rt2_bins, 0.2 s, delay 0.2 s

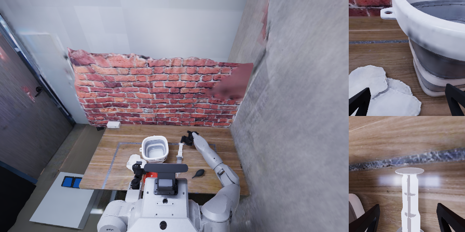R 684 -138 105, 23 36 -90, -13 -91 -40, 69. L 449 237 132, 94 -2 -35, -2 -100 1, 89. Camera -93 -24 1308, 69 -1 -72, 1 -100 2

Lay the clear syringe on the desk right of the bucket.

0 129 125 130 127 129 129 46 128 128 128 128 128 128 2
